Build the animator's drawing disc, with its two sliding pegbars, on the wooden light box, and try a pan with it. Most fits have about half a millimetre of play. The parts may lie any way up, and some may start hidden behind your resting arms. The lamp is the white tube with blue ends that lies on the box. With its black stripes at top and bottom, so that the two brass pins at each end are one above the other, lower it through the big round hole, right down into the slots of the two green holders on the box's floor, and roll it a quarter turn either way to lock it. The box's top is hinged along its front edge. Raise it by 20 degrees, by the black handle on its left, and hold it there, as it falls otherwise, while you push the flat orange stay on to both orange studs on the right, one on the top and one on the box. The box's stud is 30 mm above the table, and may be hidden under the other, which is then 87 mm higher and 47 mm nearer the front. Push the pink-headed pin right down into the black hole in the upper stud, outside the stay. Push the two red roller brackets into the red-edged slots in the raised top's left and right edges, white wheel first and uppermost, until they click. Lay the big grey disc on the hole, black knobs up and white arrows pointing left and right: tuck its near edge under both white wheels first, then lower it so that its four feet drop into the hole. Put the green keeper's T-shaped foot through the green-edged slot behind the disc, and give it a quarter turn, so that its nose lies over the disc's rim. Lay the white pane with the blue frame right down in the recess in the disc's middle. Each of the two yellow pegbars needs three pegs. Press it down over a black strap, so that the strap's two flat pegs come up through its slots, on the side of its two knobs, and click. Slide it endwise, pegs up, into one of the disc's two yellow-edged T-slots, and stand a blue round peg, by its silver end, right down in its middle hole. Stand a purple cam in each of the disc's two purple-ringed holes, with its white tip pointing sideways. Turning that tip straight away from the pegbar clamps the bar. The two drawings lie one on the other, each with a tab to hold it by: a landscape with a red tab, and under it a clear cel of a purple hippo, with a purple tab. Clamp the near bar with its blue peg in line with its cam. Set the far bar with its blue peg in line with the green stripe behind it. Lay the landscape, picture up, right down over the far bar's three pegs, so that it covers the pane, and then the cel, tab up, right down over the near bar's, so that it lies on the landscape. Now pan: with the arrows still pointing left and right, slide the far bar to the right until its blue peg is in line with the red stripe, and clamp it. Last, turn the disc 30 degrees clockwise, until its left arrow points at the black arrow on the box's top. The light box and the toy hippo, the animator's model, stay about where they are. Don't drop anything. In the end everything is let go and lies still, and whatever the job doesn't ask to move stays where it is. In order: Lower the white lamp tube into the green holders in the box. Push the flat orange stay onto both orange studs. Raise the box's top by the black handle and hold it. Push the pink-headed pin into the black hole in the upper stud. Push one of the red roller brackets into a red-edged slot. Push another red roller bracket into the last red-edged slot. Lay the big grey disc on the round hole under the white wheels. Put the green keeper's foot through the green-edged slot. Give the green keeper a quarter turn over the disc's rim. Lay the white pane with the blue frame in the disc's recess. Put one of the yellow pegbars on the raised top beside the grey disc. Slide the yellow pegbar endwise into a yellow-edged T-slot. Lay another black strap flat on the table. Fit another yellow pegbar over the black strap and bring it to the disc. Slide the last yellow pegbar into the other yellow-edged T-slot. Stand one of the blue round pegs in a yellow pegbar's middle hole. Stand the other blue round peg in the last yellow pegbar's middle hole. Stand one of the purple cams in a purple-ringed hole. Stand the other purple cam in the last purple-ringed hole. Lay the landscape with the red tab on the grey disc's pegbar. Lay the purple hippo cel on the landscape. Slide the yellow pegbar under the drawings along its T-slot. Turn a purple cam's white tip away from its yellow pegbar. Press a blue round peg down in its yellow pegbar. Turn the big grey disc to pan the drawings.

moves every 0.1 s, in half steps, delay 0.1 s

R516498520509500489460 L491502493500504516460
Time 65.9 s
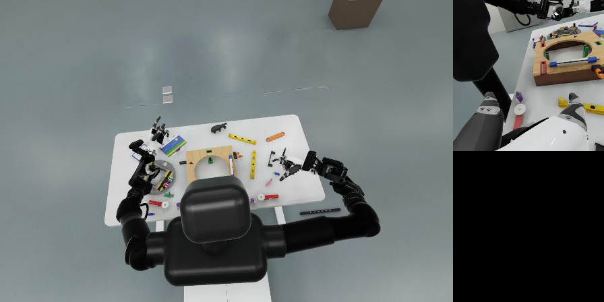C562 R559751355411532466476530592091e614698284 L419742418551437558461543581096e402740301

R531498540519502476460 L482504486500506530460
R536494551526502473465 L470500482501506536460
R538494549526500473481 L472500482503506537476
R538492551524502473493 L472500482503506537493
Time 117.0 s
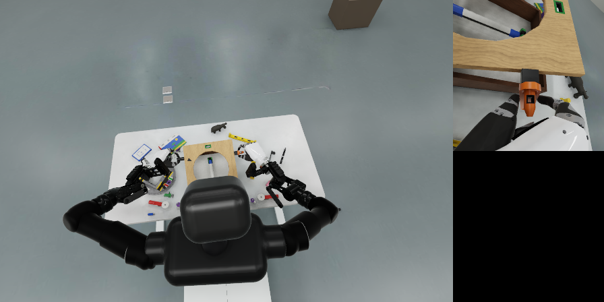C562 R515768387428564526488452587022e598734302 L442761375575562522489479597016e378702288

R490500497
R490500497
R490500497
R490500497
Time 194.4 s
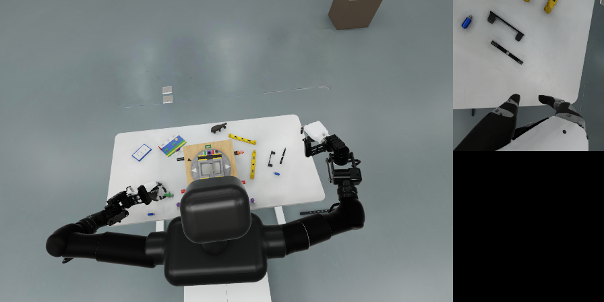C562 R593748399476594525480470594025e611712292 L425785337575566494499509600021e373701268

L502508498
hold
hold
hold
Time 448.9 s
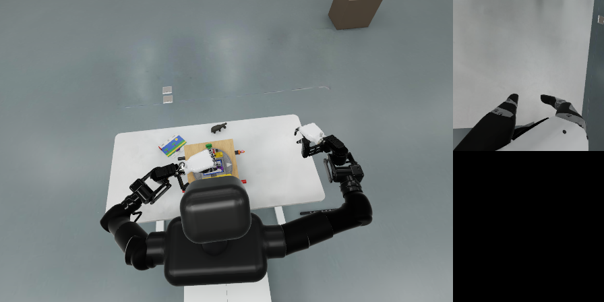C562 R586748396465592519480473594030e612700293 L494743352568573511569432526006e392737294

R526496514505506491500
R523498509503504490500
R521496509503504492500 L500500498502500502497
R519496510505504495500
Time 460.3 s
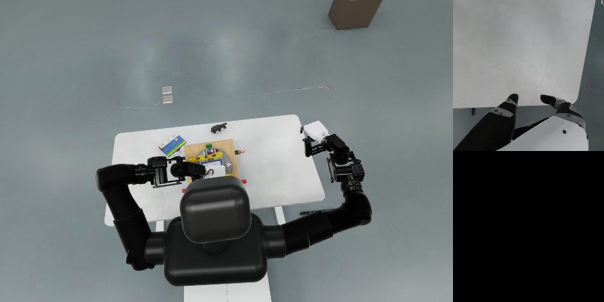C562 R593748399476594524480471594030e612700293 L489760339489599500599511512021e414672312

L501514504486498500500
L501514506
L499516504
L499516504
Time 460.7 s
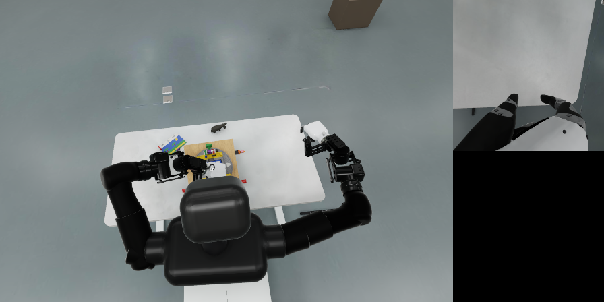C562 R593748399476594524480471594030e612700293 L490762340489599492598512512021e416674314

L499516504
L499512504
L500506502
hold
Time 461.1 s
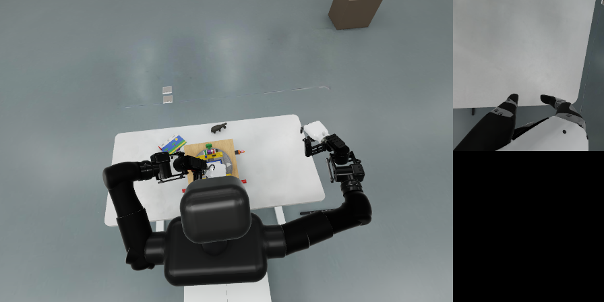C562 R593748399476594524480471594030e612700293 L490764341488599491598513512021e417676315

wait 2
L498506500
L498510502500502502500
L498510504
L498510504
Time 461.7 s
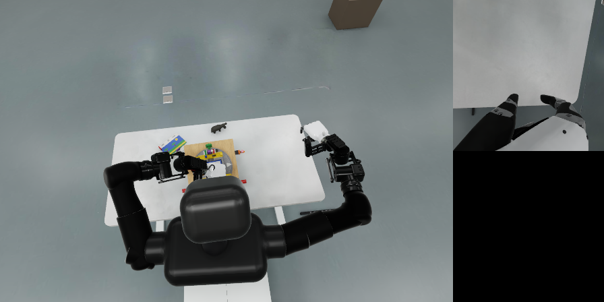C562 R593748399476594524480471594030e612700293 L489765342488599492598513512021e417677316

L498508502
L498506500
L500504500
L500504500
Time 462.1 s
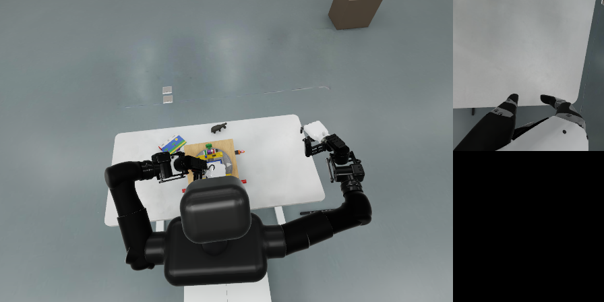C562 R593748399476594524480471594030e612700293 L489767342488599491598513511021e417677316

hold
hold
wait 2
L500502500500502500476
L500502500500502500476
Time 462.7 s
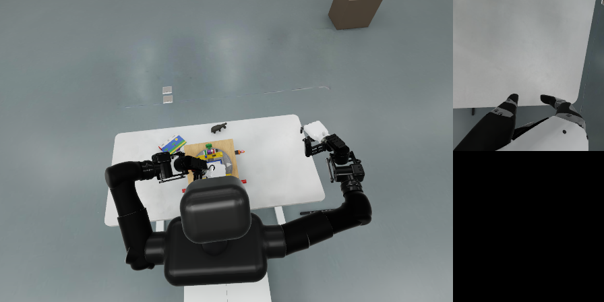C562 R593748399476594524480471594030e612700293 L489767342488599491598513511014e417678316

hold
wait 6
L498500500500492498497
L496502501501484494497
L496502501501480492497
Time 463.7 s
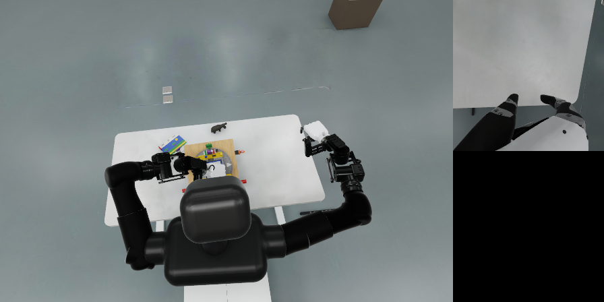C562 R593748399476594524480471594030e612700293 L489767342489599491598512514007e417678316

L496502501501480494497
L496502499501488496497
L496502499
L496502501
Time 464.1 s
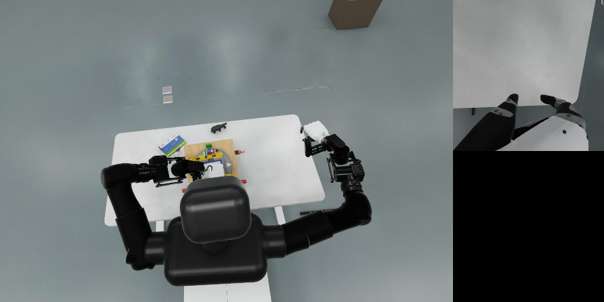C562 R593748399476594524480471594030e612700293 L489767342494599491597508524007e414678315

L496502501
L496502501
L496502501
L496502501
L496502501
L496502501500500502524
L496502501500500502524
L496502501500498502514
L500498500500500500505
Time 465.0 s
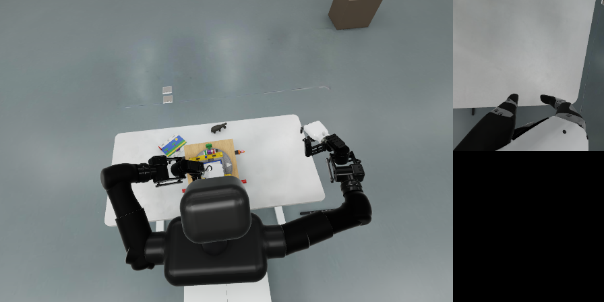C562 R593748399476594524480471594030e612700293 L488768342494599491597508524020e414678315

hold
hold
L501480494
L502462488
L486438498504498501487
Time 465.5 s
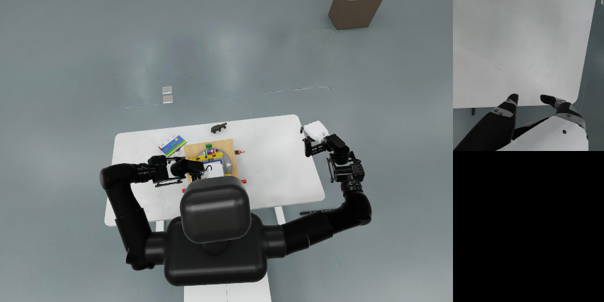C562 R593748399476594524480471594030e612700293 L489765341494599491597509524021e413677314

L470422512506494501487
L460432531506490501495
L452452540508490501500
L448462544508490503500e467498476
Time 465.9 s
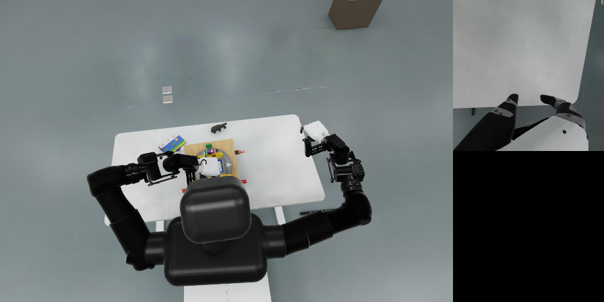C562 R593748399476594524480471594030e612700293 L483753344493600493596509528013e408671308

L466476528504494501500e475504487
L466482530504492499500
L453484538506490503500
L443480549508488503500
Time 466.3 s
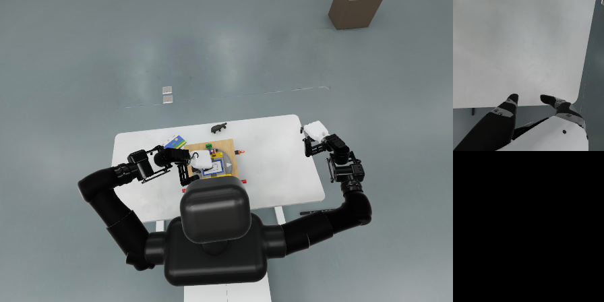C562 R593748399476594524480471594030e612700293 L474748351492600497594509533013e403671304

L464486532506492501500
L462492531506492501500
L450494540508492503500
L442494547508488503500
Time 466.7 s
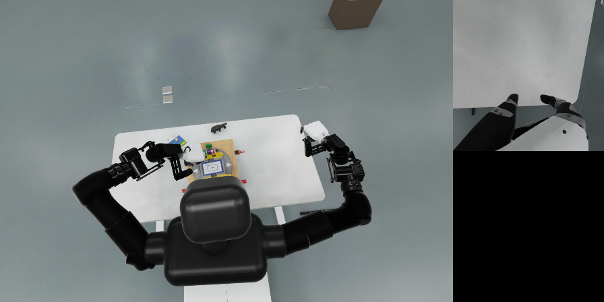C562 R593748399476594524480471594030e612700293 L465746359490600501592509539013e400671302

L464498530504492501500
L462502529504492501500e484516498
L451506538506490503500
L442508545506488501500
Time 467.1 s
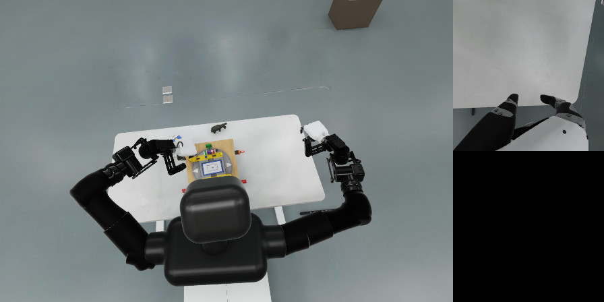C562 R593748399476594524480471594030e612700293 L456745366488599505589508545013e398672301

L462506527504494501500
L460512527504492502500
L453516538506490503500
L442520545508488503500
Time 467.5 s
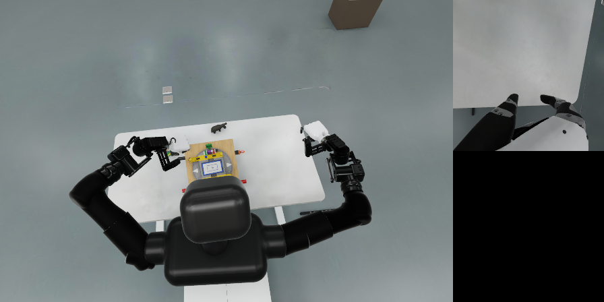C562 R593748399476594524480471594030e612700293 L447747374487599508586507550013e396675301

L462514529504492501500
L462518527504492501500
L455524535506492501500
L445532539506490503500
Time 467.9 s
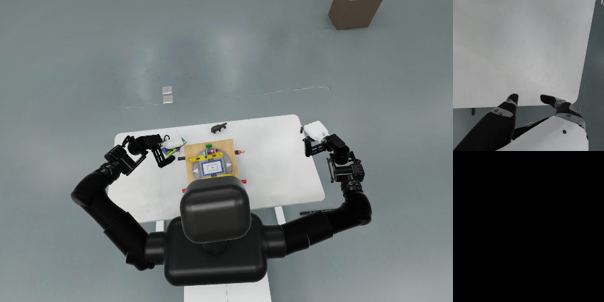C562 R593748399476594524480471594030e612700293 L438750381485598512583506556013e395678302

L464522526504494502500
L466524526504494502500
L459532535506492503500
L449542538506490503500
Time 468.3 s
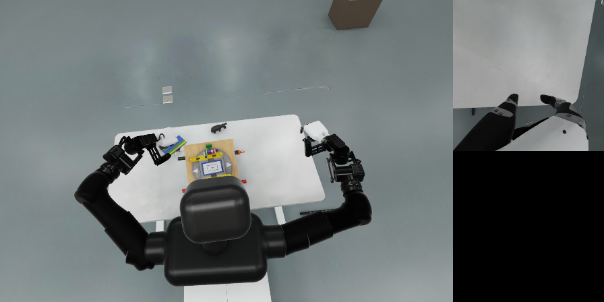C562 R593748399476594524480471594030e612700293 L430755388483597515580504560013e395681304

L469528522502494502500
L469532522502494502500
L464540532506494503500
L455550533506492503500
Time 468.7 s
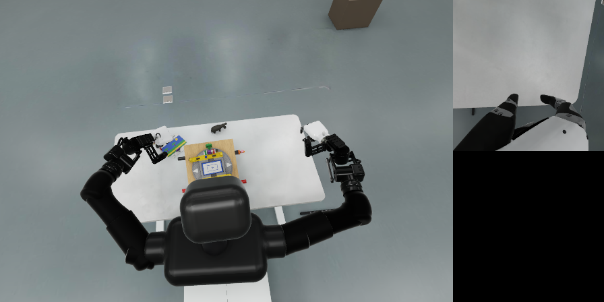C562 R593748399476594524480471594030e612700293 L422762394481597517576503564013e396686307

L471534520502494502500
L473538519502494502500
L470546526504494501500e506548517
L467552524502494500500e508554517
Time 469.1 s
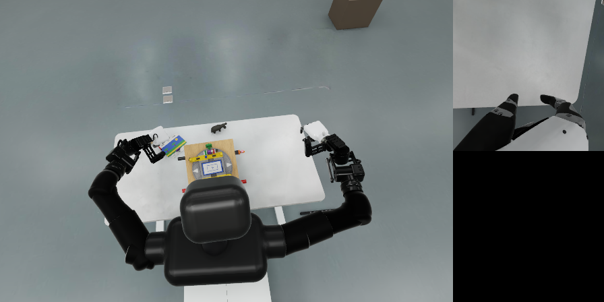C562 R593748399476594524480471594030e612700293 L415769400479596520573502568013e397693311

L476550517502496500500
L484544514
L489536511502498500500
L491528509
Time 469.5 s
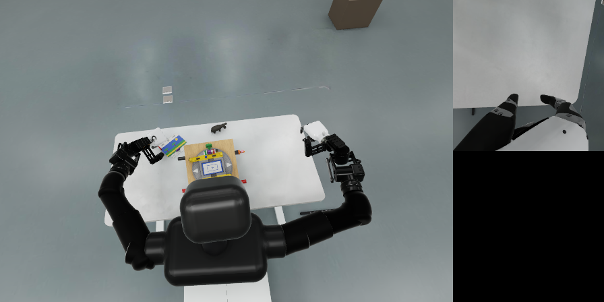C562 R593748399476594524480471594030e612700293 L410778404478595521571501570013e399702313

L495518505500498500500
L500516502
L504516501
L502518500
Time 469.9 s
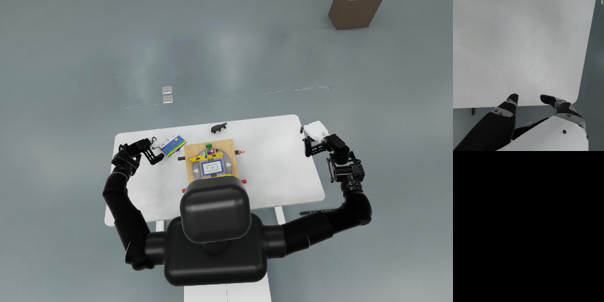C562 R593748399476594524480471594030e612700293 L409782405477595521571501571013e401705314

L502516500
L502516500
L502514500
L502510500
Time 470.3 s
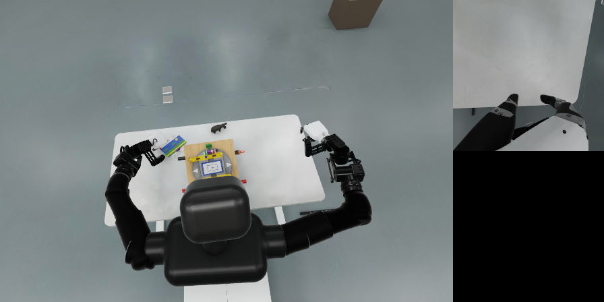C562 R593748399476594524480471594030e612700293 L409785405477595521571501571013e402707315

L502504500
hold
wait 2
L502506500
L502512500
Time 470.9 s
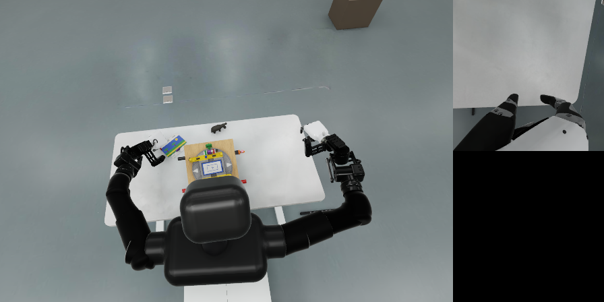C562 R593748399476594524480471594030e612700293 L409786405477595521571501571013e402708315

L500514500
L500514500
L500514500
L502514500
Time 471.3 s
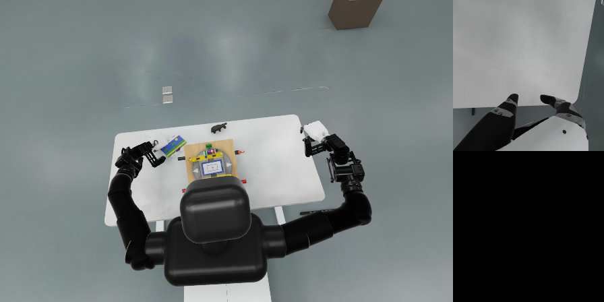C562 R593748399476594524480471594030e612700293 L409789405477595521571501571013e403710315

L502508500
hold
hold
hold
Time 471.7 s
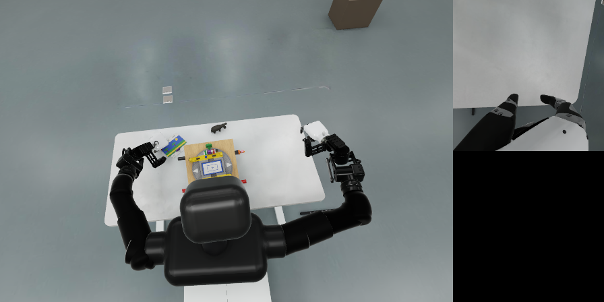C562 R593748399476594524480471594030e612700293 L409790405477595521571501571013e403712316

L500500498500500500488
L500500498500500500488
hold
hold
